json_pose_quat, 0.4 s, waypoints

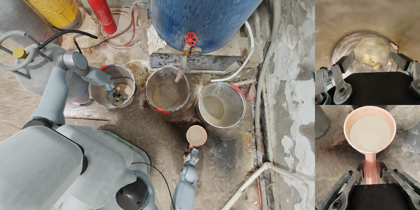R 245 -471 126, 50 1 -87, -1 -100 -1, 31. L 300 268 31, -17 -8 -98, -45 89 1, 101. Camera 225 -186 1325, 16 9 -98, 49 -87 0
{"right": {"position": [0.245, -0.471, 0.126], "rotation": [0.004, -0.966, 0.005, -0.258], "gripper": 0.031}, "left": {"position": [0.300, 0.268, 0.031], "rotation": [0.095, 0.232, -0.968, 0.019], "gripper": 0.101}}

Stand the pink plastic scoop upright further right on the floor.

{"right": {"gripper": 0.000}, "left": {"position": [0.301, 0.268, 0.031], "rotation": [0.094, 0.235, -0.967, 0.022], "gripper": 0.051}}
